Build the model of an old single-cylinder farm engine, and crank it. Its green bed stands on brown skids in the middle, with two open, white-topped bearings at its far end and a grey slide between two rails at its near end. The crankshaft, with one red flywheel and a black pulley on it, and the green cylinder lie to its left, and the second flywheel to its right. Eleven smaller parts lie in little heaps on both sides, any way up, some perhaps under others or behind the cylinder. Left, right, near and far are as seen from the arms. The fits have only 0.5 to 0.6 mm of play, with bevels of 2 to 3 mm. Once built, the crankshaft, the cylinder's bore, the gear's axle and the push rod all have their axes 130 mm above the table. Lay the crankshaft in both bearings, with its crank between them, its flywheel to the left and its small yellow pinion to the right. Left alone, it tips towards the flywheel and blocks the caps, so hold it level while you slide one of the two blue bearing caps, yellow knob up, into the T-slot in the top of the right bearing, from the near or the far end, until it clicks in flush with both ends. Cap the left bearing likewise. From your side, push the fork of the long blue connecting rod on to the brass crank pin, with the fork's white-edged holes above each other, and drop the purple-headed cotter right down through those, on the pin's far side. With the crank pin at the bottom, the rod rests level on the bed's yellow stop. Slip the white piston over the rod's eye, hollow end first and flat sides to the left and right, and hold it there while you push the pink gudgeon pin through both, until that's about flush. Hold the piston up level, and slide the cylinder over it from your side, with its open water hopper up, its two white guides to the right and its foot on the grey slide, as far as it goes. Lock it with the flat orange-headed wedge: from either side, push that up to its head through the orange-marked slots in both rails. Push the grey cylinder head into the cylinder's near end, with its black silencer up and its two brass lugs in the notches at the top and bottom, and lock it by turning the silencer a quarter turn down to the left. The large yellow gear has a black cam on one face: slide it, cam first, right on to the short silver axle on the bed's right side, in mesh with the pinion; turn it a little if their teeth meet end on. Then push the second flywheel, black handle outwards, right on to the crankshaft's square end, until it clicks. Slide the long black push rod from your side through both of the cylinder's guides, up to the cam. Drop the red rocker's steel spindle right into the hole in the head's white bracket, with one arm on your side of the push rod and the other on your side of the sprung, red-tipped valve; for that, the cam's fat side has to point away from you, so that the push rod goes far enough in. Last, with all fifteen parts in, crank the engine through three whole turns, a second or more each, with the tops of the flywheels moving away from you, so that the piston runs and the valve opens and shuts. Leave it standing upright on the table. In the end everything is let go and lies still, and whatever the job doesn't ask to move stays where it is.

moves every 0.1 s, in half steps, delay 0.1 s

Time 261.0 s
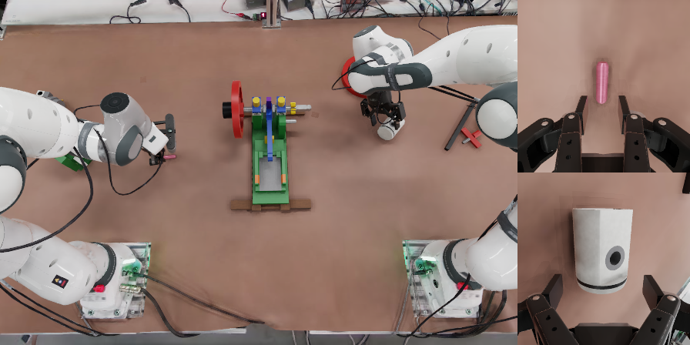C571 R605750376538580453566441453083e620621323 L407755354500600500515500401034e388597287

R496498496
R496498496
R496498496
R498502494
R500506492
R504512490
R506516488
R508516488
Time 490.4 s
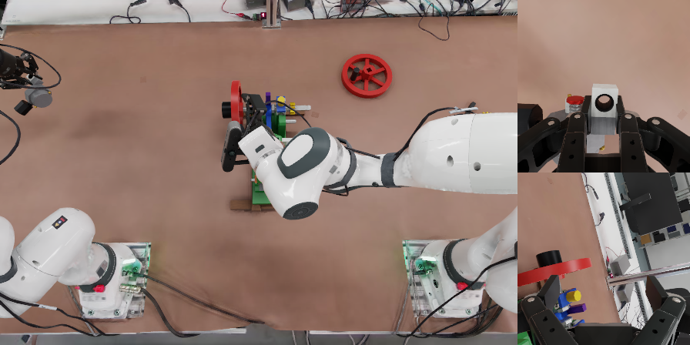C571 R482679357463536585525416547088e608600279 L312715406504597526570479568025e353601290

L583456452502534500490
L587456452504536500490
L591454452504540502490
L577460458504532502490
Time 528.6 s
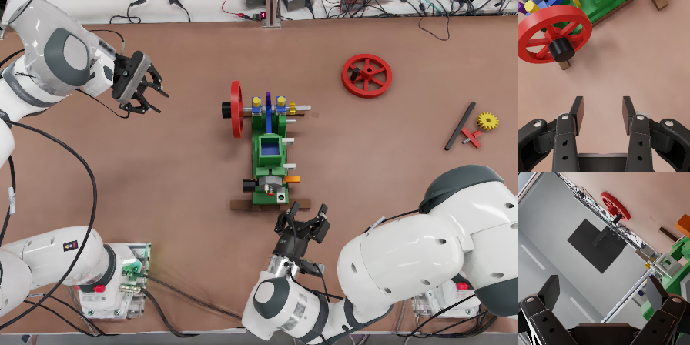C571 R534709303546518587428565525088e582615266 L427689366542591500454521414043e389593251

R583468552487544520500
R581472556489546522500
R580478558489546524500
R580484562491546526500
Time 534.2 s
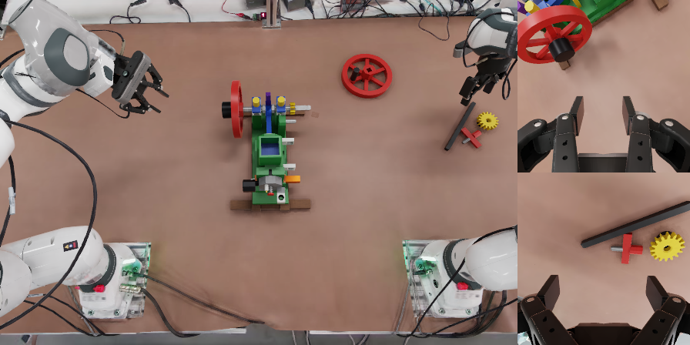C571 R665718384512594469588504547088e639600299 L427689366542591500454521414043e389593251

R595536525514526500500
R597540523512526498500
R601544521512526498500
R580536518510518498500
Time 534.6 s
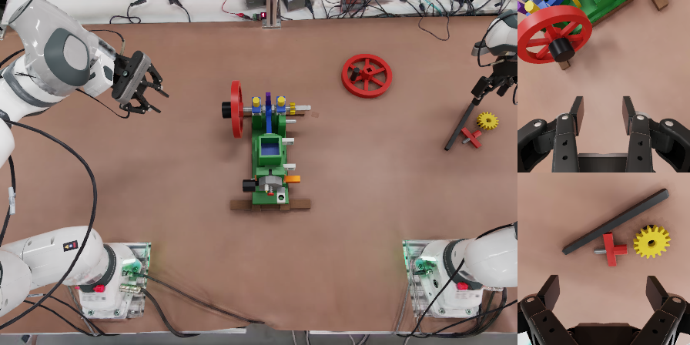C571 R678723385507596473594503534088e641602301 L427689366542591500454521414043e389593251

R578542516510518498500
R578548514510518498500
R586556510510520498500
R574548508508514498500
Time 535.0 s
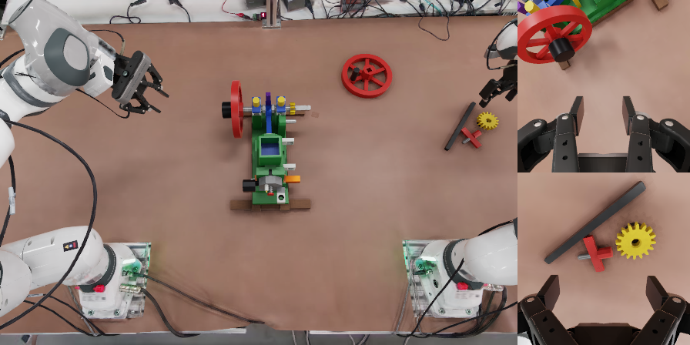C571 R688730385504597476597502523088e644604305 L427689366542591500454521414043e389593251

R568560504508514498500
R558566504508512498500
R554570501508512498500
R546556501506508498500
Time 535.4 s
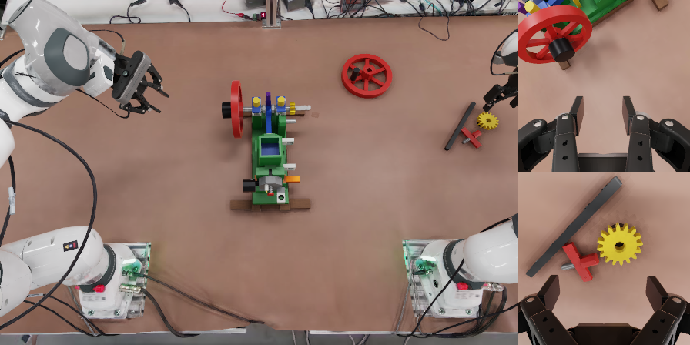C571 R693737385502598478599501515088e645607309 L427689366542591500454521414043e389593251

R536552501506504498500
R528546503506502498500
R522542503506500498500
R520538503
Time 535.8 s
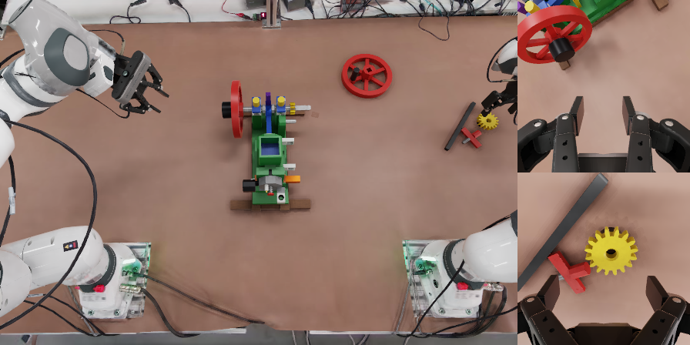C571 R696744384502598479599501511088e646609313 L427689366542591500454521414043e389593251

R520530503
R520526503
R520524503
R518524502
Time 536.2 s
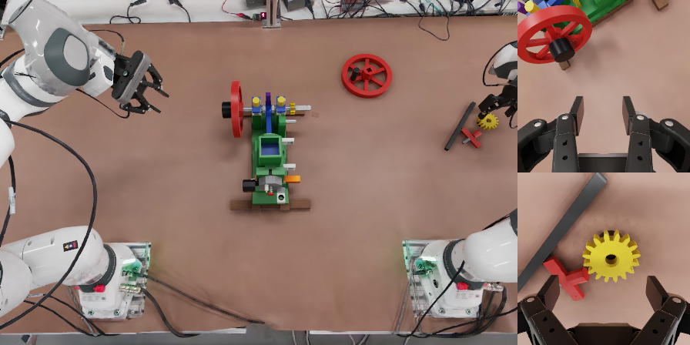C571 R696748384502598479599500511088e646611315 L427689366542591500454521414043e389593251

R518526502
R518528502504496500500
R520524505504496500500
R520518505504496500500
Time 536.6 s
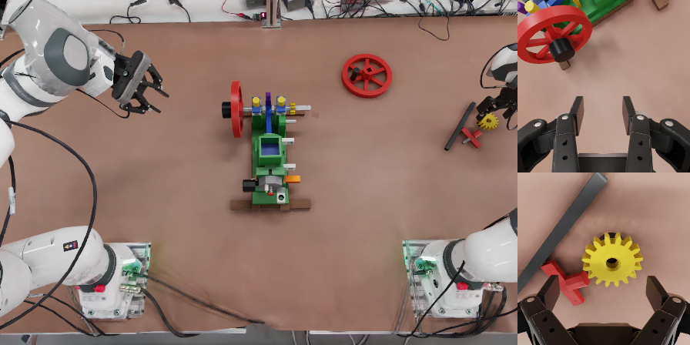C571 R696750383502598479599500510088e646612316 L427689366542591500454521414043e389593251

R520512505504496500500
R520508507506494500500
R520506507506494500500
R520506507504494500500
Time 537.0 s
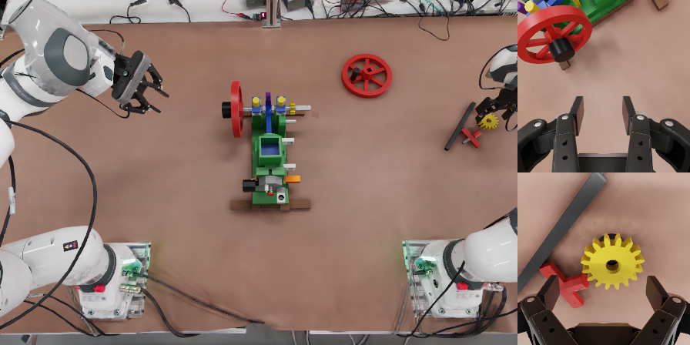C571 R696751383502598479600500510088e646612316 L427689366542591500454521414043e389593251

R518506504504494500500
R518506504504494500500
R518506504504494500500
R520506505504494500500
R520506505504494500500
R518506502
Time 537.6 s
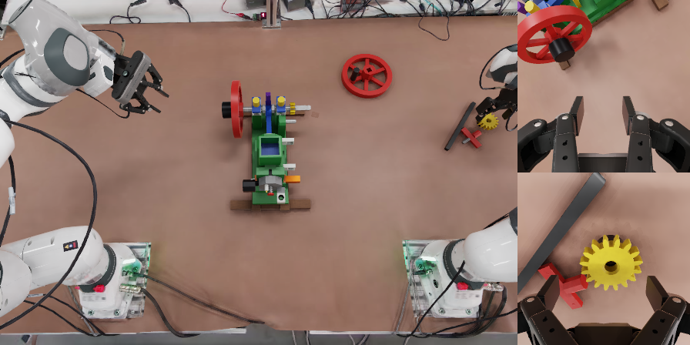C571 R697751384502598480599500510088e647612316 L427689366542591500454521414043e389593251

R514506502
R512506504
R512506504
R512506504
R512506504
R512506502
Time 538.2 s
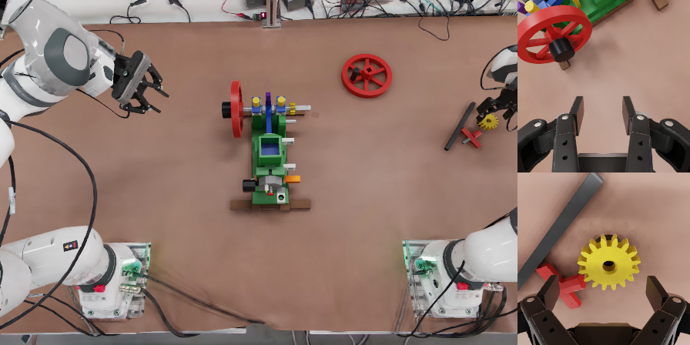C571 R697751384502598480599500511088e647612316 L427689366542591500454521414043e389593251

R510506502
R508504500
R504502502
hold
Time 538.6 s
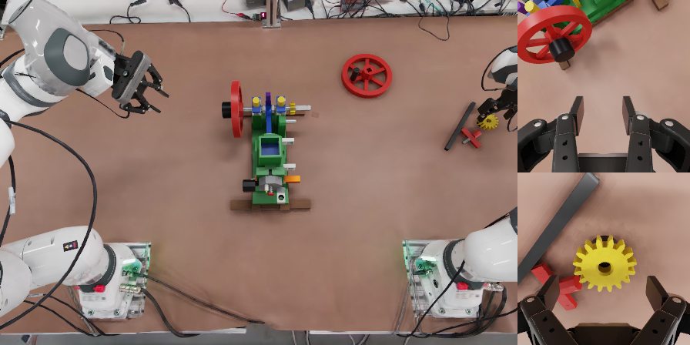C571 R698752384502598481599500512088e647612316 L427689366542591500454521414043e389593251

hold
hold
hold
hold
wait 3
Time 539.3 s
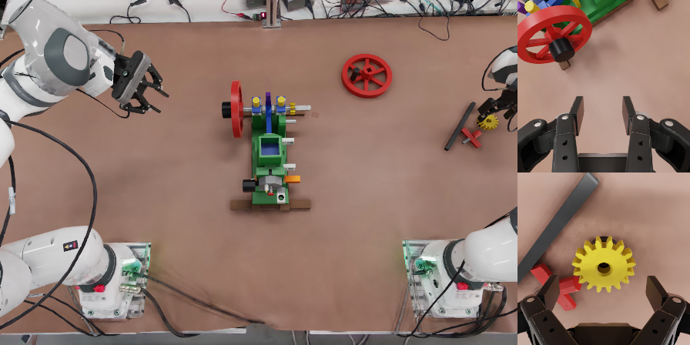C571 R698752384502598481599500512088e647612316 L427689366542591500454521414043e389593251

R502506500
R502512502498502502500
R502518500
R504520500
R504522502
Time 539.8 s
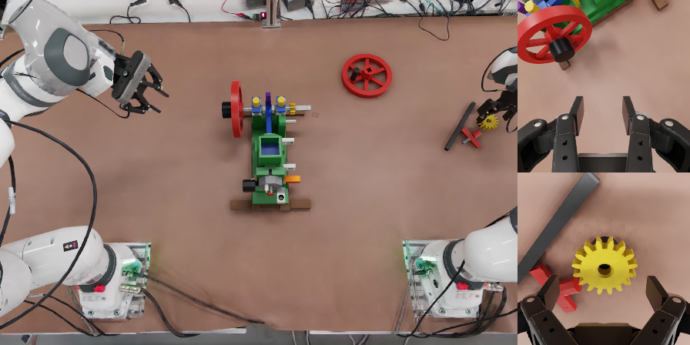C571 R698754383501598481599501512088e648613317 L427689366542591500454521414043e389593251

R504522504
R504520506
R504518506
R504514506
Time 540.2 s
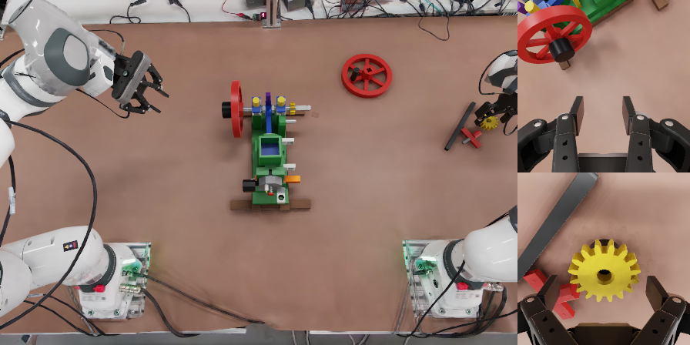C571 R698757383501598480599501512088e648615319 L427689366542591500454521414043e389593251

R504514506
R504514504
R504510504
R504506506
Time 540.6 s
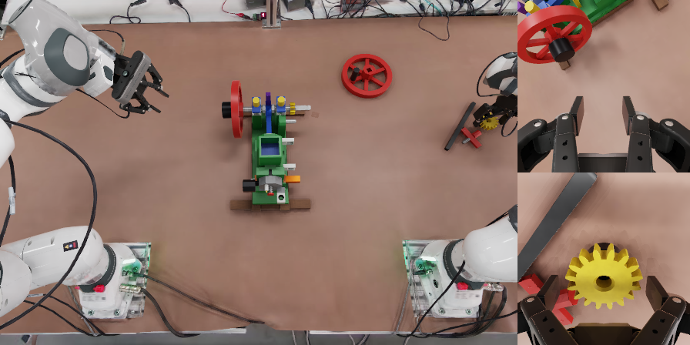C571 R698760383501598480599501512088e648616320 L427689366542591500454521414043e389593251

R502502506
R502500506
R502498506
R502498506
R502498506
R502498506
R502498506
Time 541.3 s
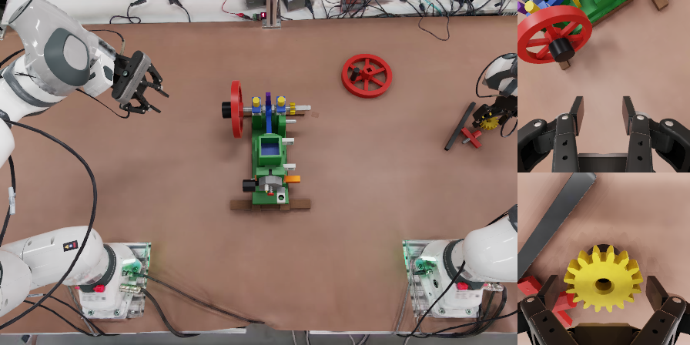C571 R698760383501598480599501512088e649616320 L427689366542591500454521414043e389593251

hold
hold
hold
hold
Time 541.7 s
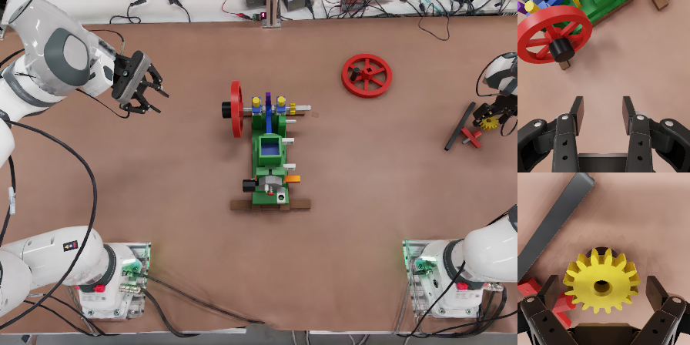C571 R699760384501598481599501512088e649616320 L427689366542591500454521414043e389593251

R500500498500500502460
R500500498500500502460
R500500498500500502460
R500500498498500500460
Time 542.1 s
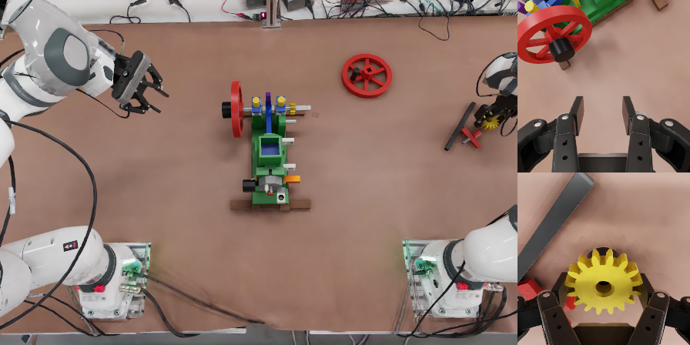C571 R699760384501598481599501512069e649617321 L427689366542591500454521414043e389593251

R498500498498500500460
R498500498498500500460
R498500498498500500460
hold
